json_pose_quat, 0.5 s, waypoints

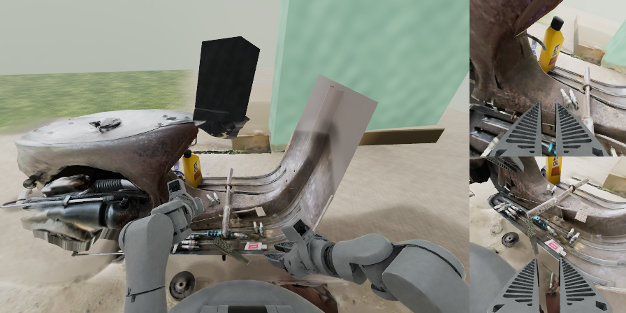R 387 -94 143, 51 39 -77, 64 -76 5, 40. L 568 197 178, 77 9 -64, 29 -93 22, 25. Base. Camera 35 26 735, 84 0 -54, 0 -100 0
{"right": {"position": [0.387, -0.094, 0.143], "rotation": [0.096, -0.880, -0.331, -0.328], "gripper": 0.040}, "left": {"position": [0.568, 0.197, 0.178], "rotation": [0.037, 0.887, 0.179, 0.424], "gripper": 0.025}, "base": [0.000, 0.000, 0.000]}

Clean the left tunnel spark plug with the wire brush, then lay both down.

{"right": {"position": [0.407, -0.026, 0.077], "rotation": [0.101, -0.871, -0.418, -0.238], "gripper": 0.042}, "left": {"position": [0.656, 0.157, 0.136], "rotation": [-0.032, 0.905, 0.263, 0.332]}}
